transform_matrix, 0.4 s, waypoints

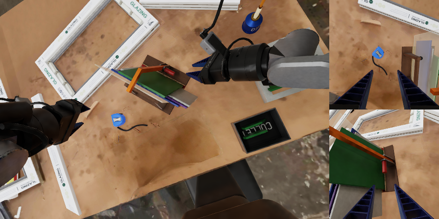R 438 -124 133, 51 66 -55, 55 -74 -38, 41. L 418 238 251, 27 6 -96, 58 -80 12, 51. Camera 258 -78 692, 16 17 -97, -39 -89 -22
right matrix: 0.661 0.549 0.512 0.438 0.106 -0.744 0.660 -0.124 0.743 -0.382 -0.549 0.133; gripper: 0.041
left matrix: 0.765 0.584 0.273 0.418 0.592 -0.803 0.058 0.238 0.254 0.118 -0.960 0.251; gripper: 0.051

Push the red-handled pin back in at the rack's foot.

done
